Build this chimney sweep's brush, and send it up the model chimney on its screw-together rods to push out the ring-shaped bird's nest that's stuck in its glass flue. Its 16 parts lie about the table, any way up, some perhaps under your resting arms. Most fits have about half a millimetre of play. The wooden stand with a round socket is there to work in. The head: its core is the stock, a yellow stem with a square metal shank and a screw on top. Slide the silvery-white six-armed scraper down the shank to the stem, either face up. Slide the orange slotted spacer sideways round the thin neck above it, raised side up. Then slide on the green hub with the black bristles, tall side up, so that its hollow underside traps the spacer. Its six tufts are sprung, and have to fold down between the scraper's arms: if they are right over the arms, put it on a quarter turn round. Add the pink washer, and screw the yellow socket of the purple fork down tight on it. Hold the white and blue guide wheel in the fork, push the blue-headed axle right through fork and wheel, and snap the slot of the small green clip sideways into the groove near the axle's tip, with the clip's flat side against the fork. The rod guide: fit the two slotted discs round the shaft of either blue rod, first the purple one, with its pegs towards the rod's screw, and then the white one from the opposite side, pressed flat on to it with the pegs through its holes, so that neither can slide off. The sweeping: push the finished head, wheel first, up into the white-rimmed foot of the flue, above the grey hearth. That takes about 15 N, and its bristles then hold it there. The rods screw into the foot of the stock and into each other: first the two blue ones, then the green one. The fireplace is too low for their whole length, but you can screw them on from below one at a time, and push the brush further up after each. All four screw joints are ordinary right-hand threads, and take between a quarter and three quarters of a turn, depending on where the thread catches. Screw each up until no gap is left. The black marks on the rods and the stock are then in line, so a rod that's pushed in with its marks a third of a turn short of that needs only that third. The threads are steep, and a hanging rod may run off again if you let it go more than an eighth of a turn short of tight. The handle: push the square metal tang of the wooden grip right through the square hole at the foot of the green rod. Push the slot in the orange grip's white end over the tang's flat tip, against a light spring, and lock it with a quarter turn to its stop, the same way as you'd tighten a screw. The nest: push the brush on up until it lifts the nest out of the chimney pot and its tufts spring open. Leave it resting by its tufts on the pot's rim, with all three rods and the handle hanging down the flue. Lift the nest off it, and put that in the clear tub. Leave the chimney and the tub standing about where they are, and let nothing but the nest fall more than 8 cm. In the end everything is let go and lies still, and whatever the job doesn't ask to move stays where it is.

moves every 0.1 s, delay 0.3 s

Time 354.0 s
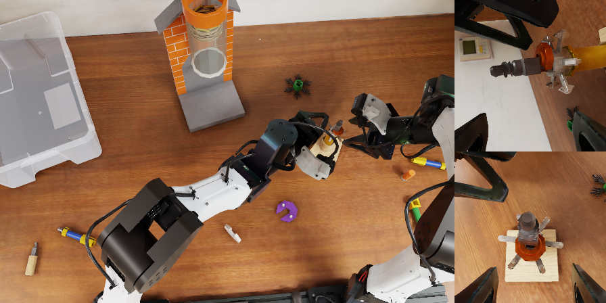C569 R568694337437573527539500592052 L551689340572533561475594478060

R505492499499504492500
R503493500500503495500
R501492500501502497500
R500491500
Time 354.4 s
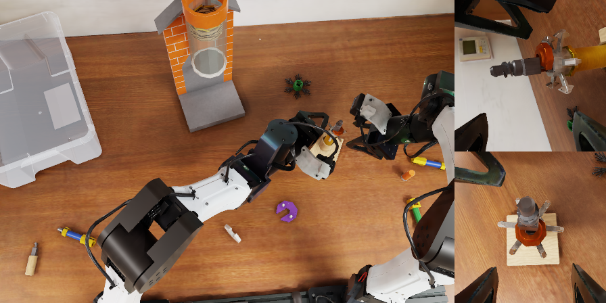C569 R570695336446581524542501591052 L551689340572533561475594478060

R499491500
R499491500
R499491500
R499491500
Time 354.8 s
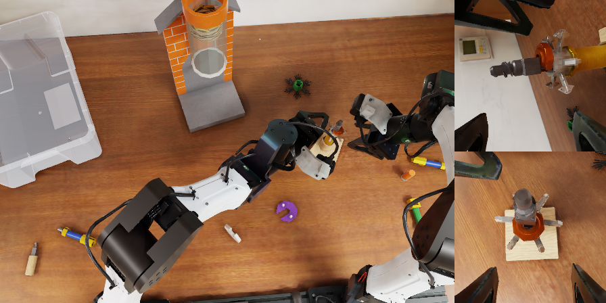C569 R571695335448582524542501591052 L551689340572533561475594478060

R498492500
R499495500
hold
hold
hold
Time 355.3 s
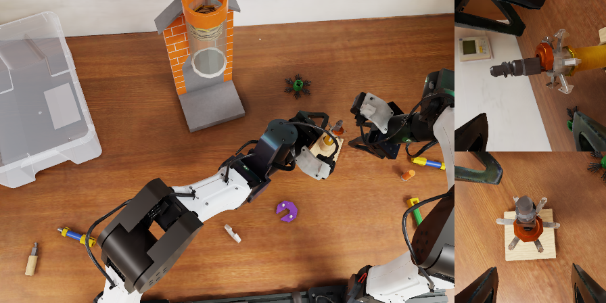C569 R571693335449582526543498590052 L551689340572533561475594478060

R500500500500500500460
R500500500500500500460
R500500500500500500469
R500500500500500500487
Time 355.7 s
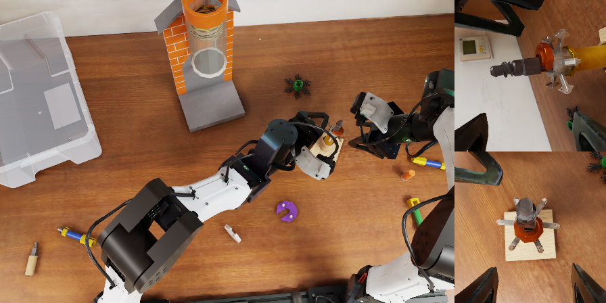C569 R571693335449582526543499590042 L551689340572533561475594478060

hold
hold
hold
hold
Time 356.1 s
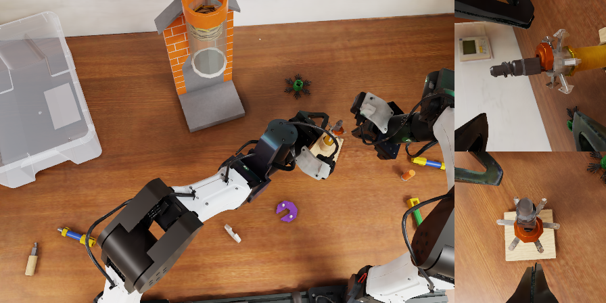C569 R571693335449582526543499590000 L551689340572533561475594478060

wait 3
R499502500
R498504501
R497506501
R496508500
R496510500
R496512499
R496512496
R497512495497500501500
R498512495497500501500
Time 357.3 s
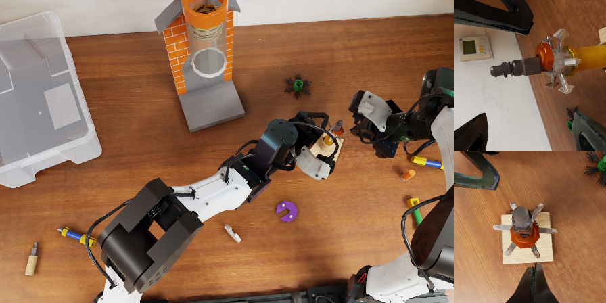C569 R570693337450582527543497590000 L551689340572533561475594478060

R498511495
R498511495
R498511495
R498511495
R498511495
R498509496
R499507498
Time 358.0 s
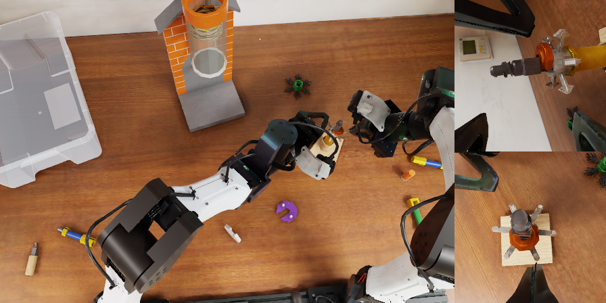C569 R570693337450582527543497590000 L551689340572533561475594478060

R499504499
R500504499
R500504499
R500504499
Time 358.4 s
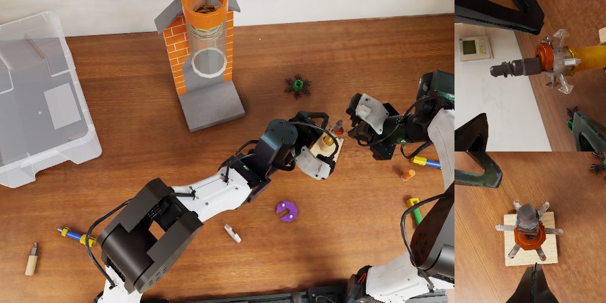C569 R569695336449582526543499590000 L551689340572533561475594478060

R500504499
R500504499
R500504499
R500503500
R500502500
R500502500
R500502500
R500502500
R500502500
R500502500
R500502500
R500502500
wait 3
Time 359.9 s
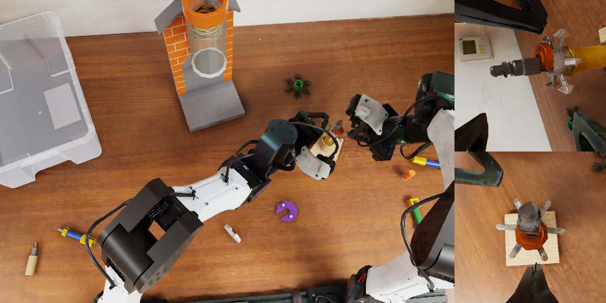C569 R569695336449582525543499590000 L551689340572533561475594478060

hold
R498500501
R497500501
R495500502
R494500501
R494500501
R495500501
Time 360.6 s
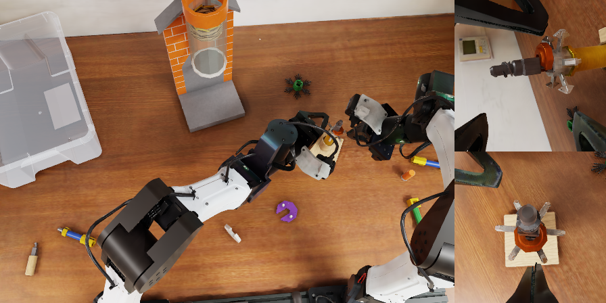C569 R569696336449582525543499590000 L551689340572533561475594478060

R495499502
R495499502
R497499501
hold
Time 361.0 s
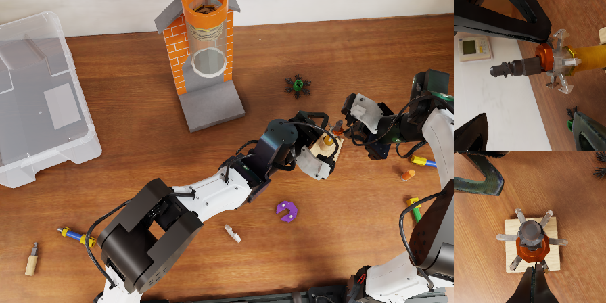C569 R567696336449582525543499590000 L551689340572533561475594478060

hold
hold
R507488498
R514477496
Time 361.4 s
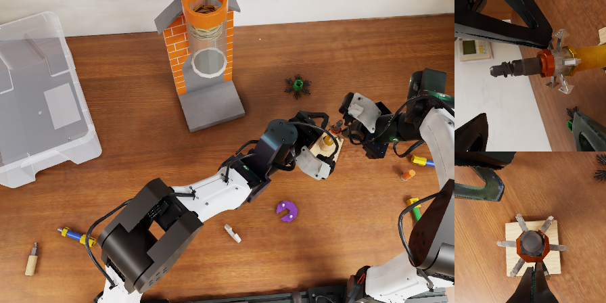C569 R566696337449582525543499590000 L551689340572533561475594478060

R516467510501501499500
R519460529505502497500
R510468541504502496500
R503480542501503496500
R498488536499504497500
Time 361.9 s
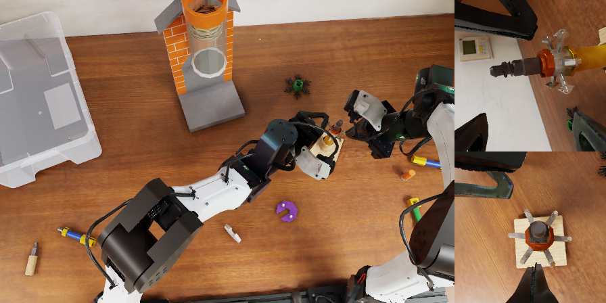C569 R568691337448583522544503590000 L551689340572533561475594478060

R492490535499505497540
R490488537499506497540
R491488534499505498522
R489496533499506498500
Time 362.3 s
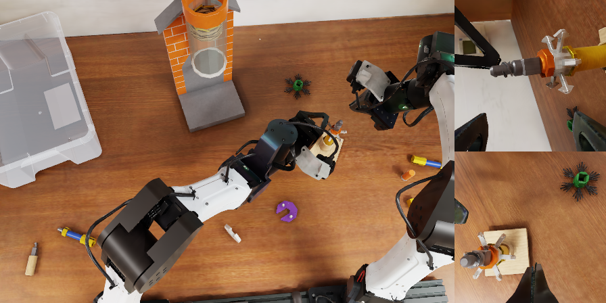C569 R569686349452584524546500589009 L551689340572533561475594478060

R488503535499506498500
R485508538499506498500
R491504529501505499500
R490506526501506499500
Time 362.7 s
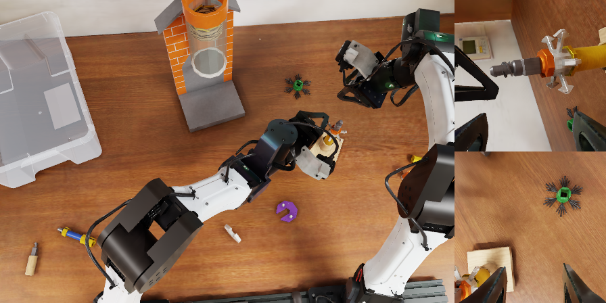C569 R564685360455586524549501587039 L551689340572533561475594478060

R488506529502506499500
R483511535502506499500
R487509525501504499500
R487511524501505499500
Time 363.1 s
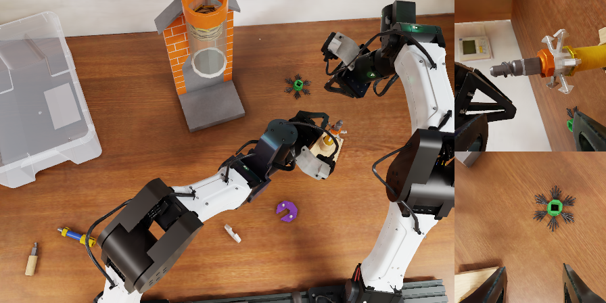C569 R559690369457587525552502585039 L551689340572533561475594478060

R486511528503505499500
R483512531503505499500
R487509520501504499500
R492510515501504499500
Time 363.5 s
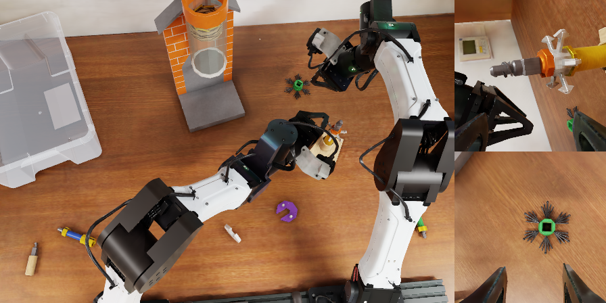C569 R553696377458587526555501583039 L551689340572533561475594478060

R497508514503503500500
R498510513503503500500
R497515508
R497516502
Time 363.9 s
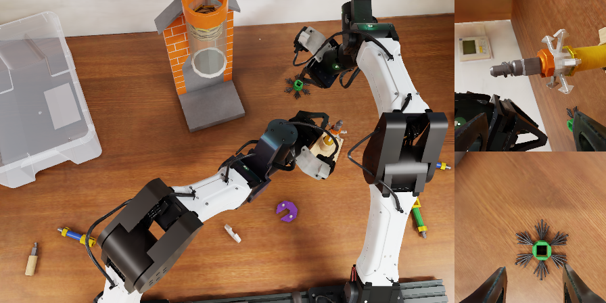C569 R548702382459587528557500582039 L551689340572533561475594478060

R498516500
R500514500
R501513500
R501514499
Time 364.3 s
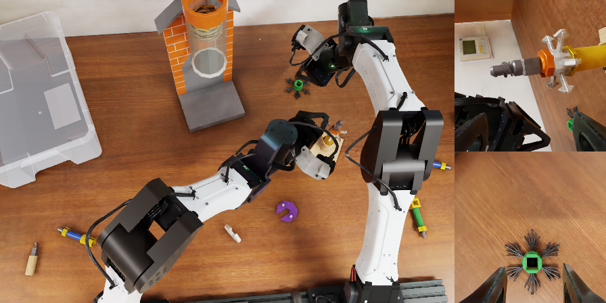C569 R547705385460586531559498581039 L551689340572533561475594478060

R501515499
R501513499
R501510499
R501507500
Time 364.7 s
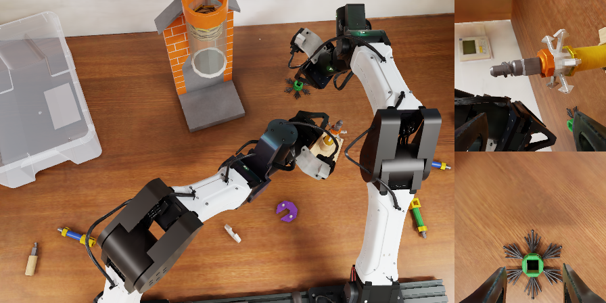C569 R547707385460586531559498581039 L551689340572533561475594478060

R501505500
R501505500
R501505500
R501505500
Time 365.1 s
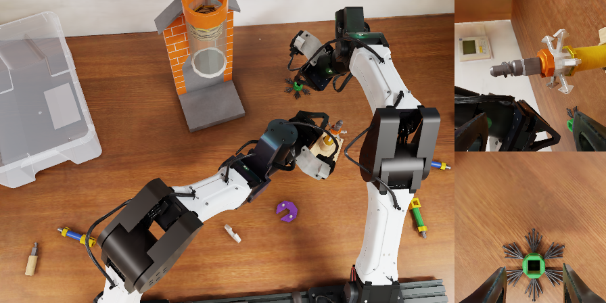C569 R547709385460586531559499581039 L551689340572533561475594478060

R501505500
R500504500
R500503500
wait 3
R500509501
